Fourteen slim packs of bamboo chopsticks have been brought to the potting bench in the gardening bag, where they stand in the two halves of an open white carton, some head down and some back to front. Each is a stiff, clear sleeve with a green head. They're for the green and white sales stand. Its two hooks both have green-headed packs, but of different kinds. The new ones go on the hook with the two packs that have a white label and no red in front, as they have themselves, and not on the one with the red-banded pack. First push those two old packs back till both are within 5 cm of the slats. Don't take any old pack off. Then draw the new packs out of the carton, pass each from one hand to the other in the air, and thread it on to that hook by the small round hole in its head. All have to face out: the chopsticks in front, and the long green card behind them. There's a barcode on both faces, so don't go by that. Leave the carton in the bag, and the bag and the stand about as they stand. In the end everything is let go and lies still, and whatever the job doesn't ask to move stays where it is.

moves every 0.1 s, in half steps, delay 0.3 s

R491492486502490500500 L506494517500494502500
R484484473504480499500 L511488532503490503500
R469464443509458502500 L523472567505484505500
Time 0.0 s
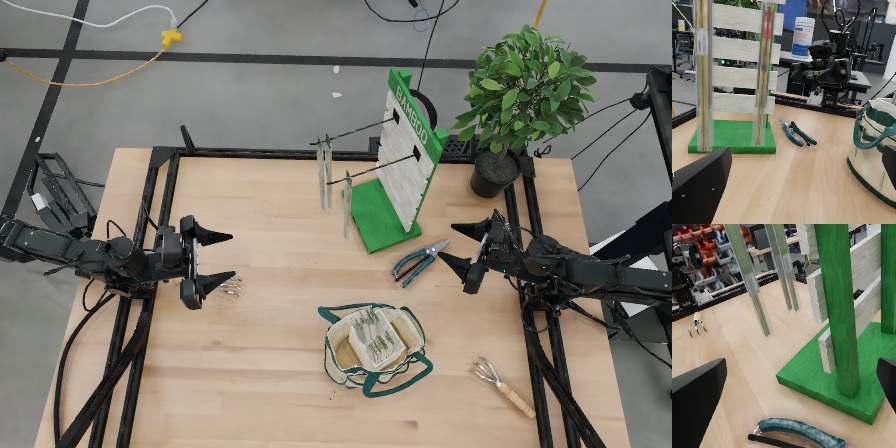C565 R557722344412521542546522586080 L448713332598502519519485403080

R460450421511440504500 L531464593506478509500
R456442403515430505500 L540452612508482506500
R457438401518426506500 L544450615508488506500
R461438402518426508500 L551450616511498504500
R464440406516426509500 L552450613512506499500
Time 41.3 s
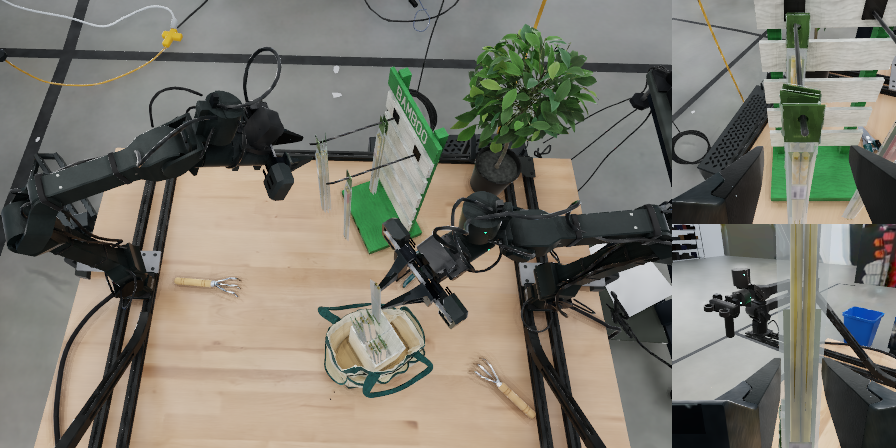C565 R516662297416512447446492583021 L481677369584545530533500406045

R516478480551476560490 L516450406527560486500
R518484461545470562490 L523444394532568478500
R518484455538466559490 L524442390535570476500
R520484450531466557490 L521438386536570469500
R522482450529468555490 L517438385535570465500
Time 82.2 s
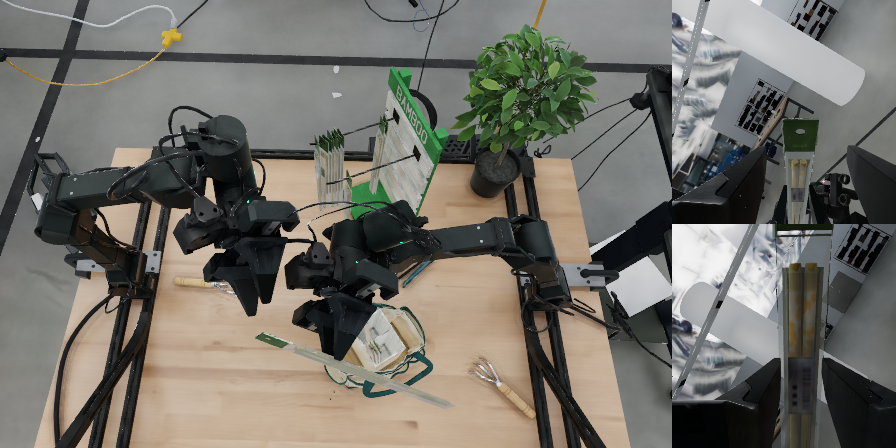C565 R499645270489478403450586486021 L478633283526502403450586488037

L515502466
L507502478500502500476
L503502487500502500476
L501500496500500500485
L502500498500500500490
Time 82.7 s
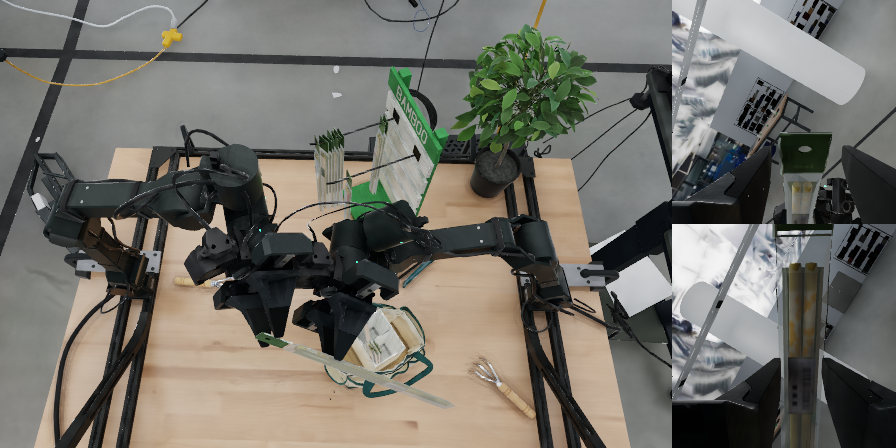C565 R499645270489478403450586486021 L483634274526502403450586489028

R498500500500500500516 L500500498500500500490
R498500500500500500516 L500500500500500500490
R500498502500500502513
hold
R500504508
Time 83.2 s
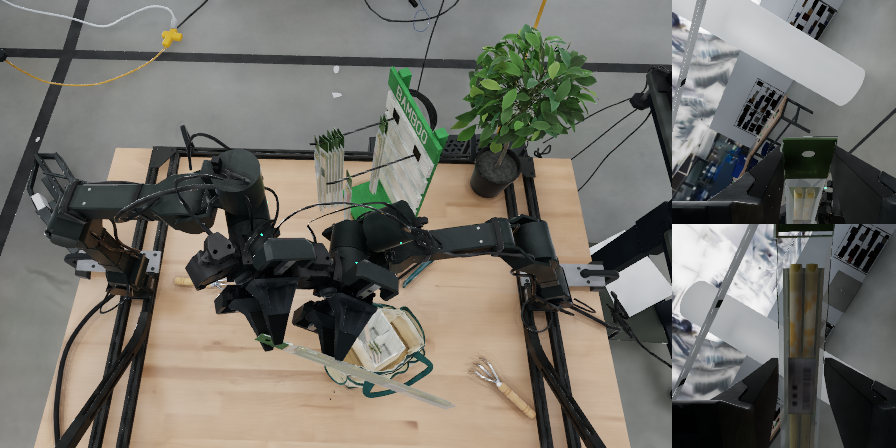C565 R499645270489478403450586487034 L483634274526502403450586489023

R504504516
R514506544502506500500 L499510506499496506490
R521510567504510499500 L499516515499492513490
R541512581507522505500 L506532546497476525490
R558510585508530508500 L510542574497460533490
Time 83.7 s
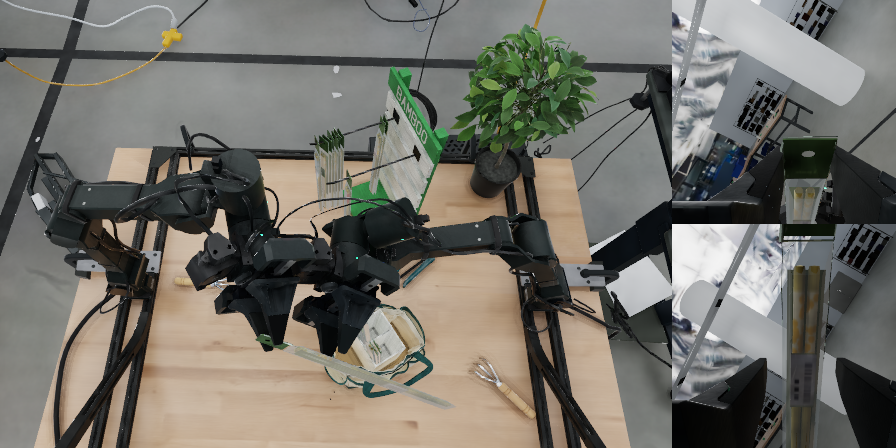C565 R500645274488478403450586487036 L482635274526503403449585489023

R563522568509536512500 L517550601493444543490
R558530548507536515500 L520554614490438545490
R547540524509536521500 L514556618482436549490
R534548513509536521500 L509560613479436552490
R522558497511534522500 L502558610475436551490
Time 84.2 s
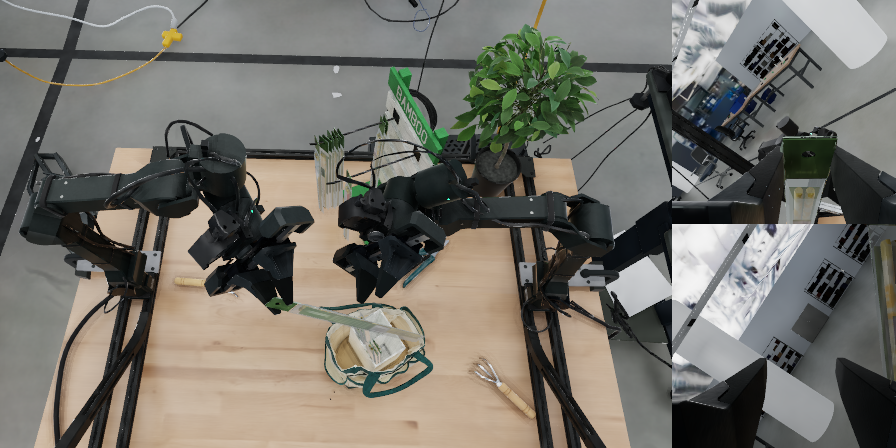C565 R514649292465483408442581506036 L485646294557511419435566463023

R516562488515534523500 L498560611472436547490
R513570483522534524500 L497558613469434544490
R511574483529536526500 L495554616468430538490
R512582489538536524500 L490548621470428529490
R513586493547538524500 L490546627471424525490
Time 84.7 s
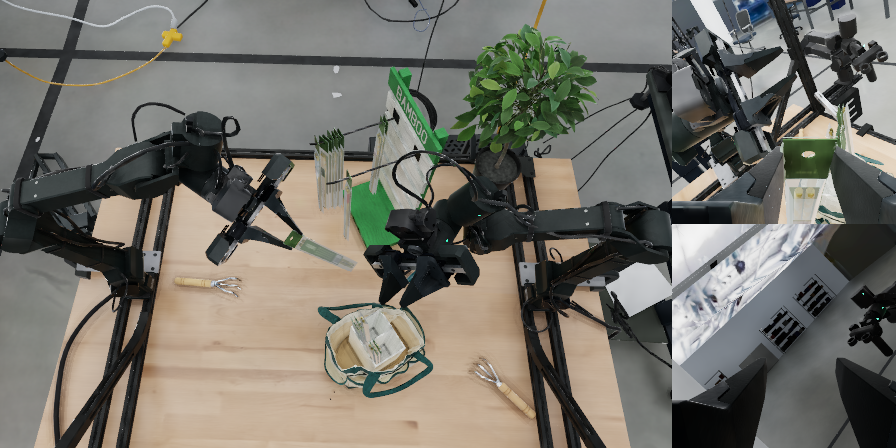C565 R520663291443484420434567534036 L485661323585529456449527418023

R518596498556534522500 L491542631475424518490
R523600503562532521500 L491542633481424515490
R522592507561526517500 L495536622488432509490
R522584507556520512500 L498530609493442504490
R514552509537512508500 L500518572496462501490
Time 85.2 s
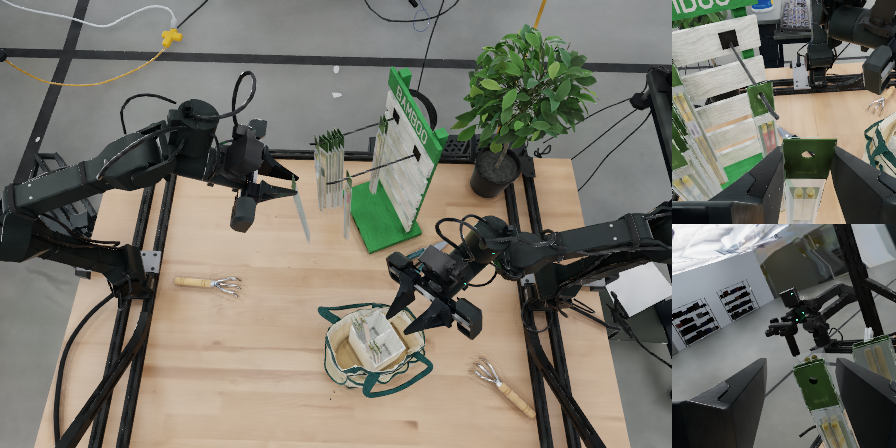C565 R525686289423502436439528574036 L481673355590543508509501400023

R507528505521506503500 L501512539498480500490
R501508504507502503500 L501504512500494500490
hold
hold
hold
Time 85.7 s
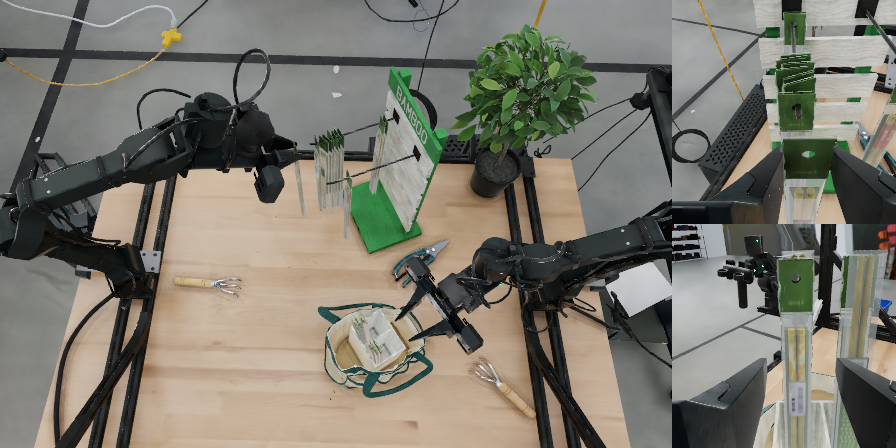C565 R528698291417514446446501584036 L481677371583546533537499407023

hold
R495508495 L504500501
R490518492 L509502502
R480536486 L516496507
R473548481 L519498512
R470548478 L521498512
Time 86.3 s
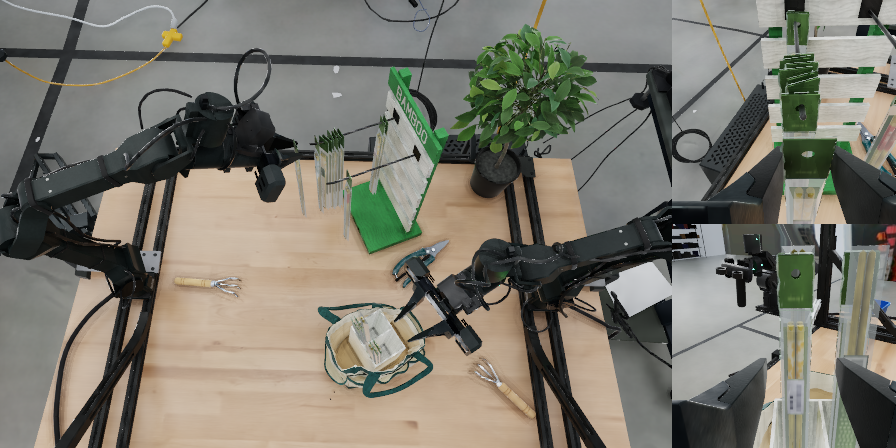C565 R528699290417514445445500583036 L482678371583546533537499407023

R469542482 L519500510
R476530485 L513500505
R482516486 L513504505
R488504491 L509504504
R493502495 L509502504
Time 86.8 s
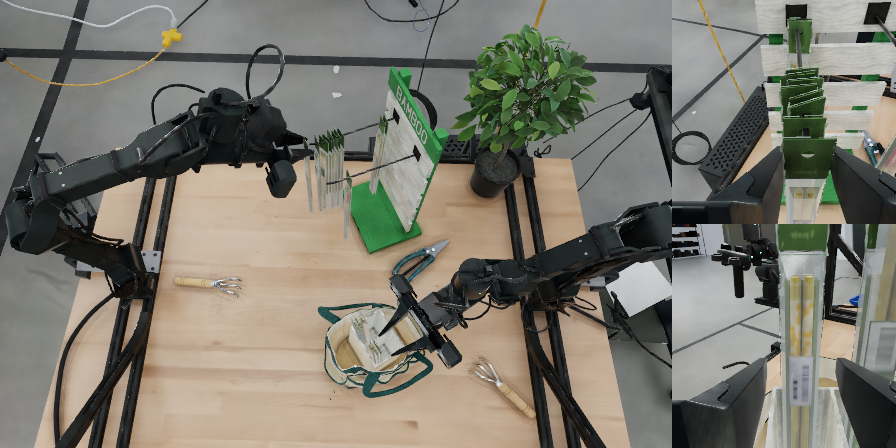C565 R521710285417514446445500584036 L486678373583546533537499407023

L507500503
L504500501
hold
hold
hold
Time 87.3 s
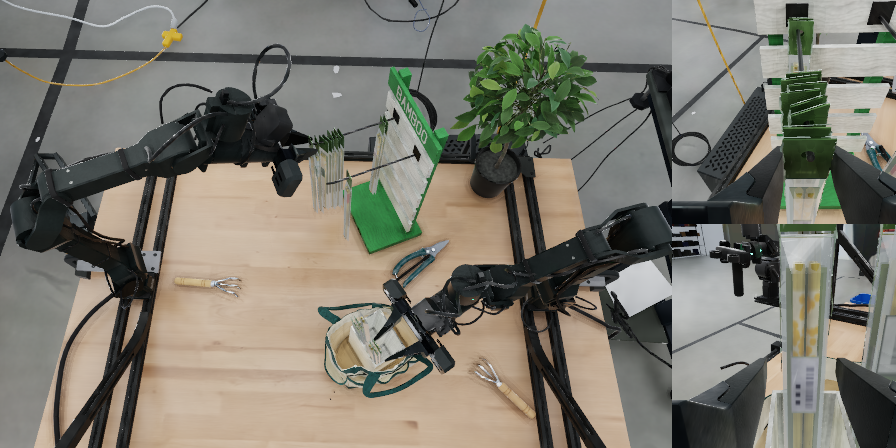C565 R519711284417514446445500584036 L488678374583546533537499407023

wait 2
R500502500502500500477 L502502502
R500500500502500500477 L507502503
R500498502500500500486 L512504506
R500500500500500500493 L516502507
R500496500500500500493 L516502507500500498523
R500490498500500500493 L514502507500500500523
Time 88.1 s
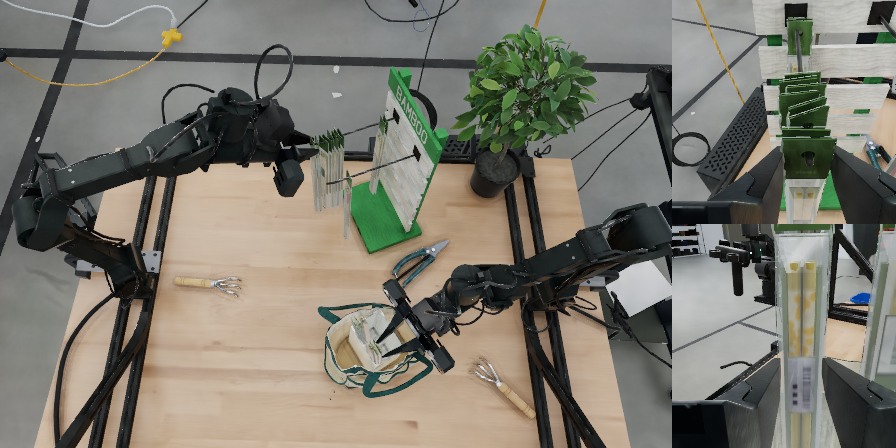C565 R519711284417514446445500584021 L489679374583546533537499407023

R498456498 L509502502500500500517
R498430498 L504498499
R498396498 L498500498
R499378496 L491502498
R498360498 L471500488
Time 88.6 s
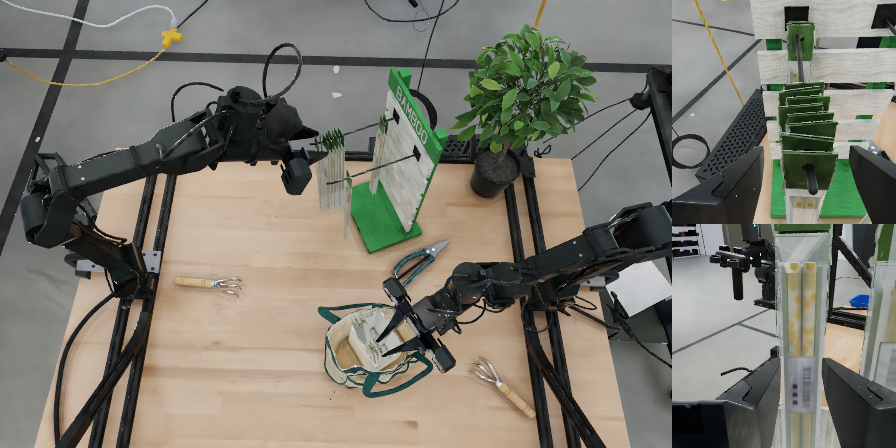C565 R519703284417514446445500584021 L492679375583546533537499407045

R500358498 L453496482
R505366497493498495490 L446492471502504500500
R510378492488494491490 L449488464504510499500
R513410485469482480490 L467472446512528497500
R511438477453474472490 L487464431518542496500
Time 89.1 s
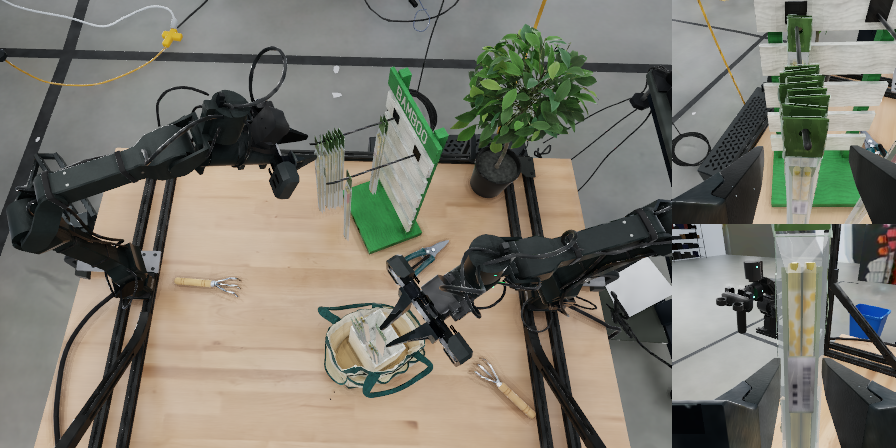C565 R518670283417514446445501584021 L484678372583545533537499407045

R496464472443468464490 L502452411526560490500
R485468471439466465490 L510444397529568485500
R476472475443464468490 L511440387532574478500
R472470478451464472490 L511438385533574474500
R471472482460464476490 L509440385532574470500
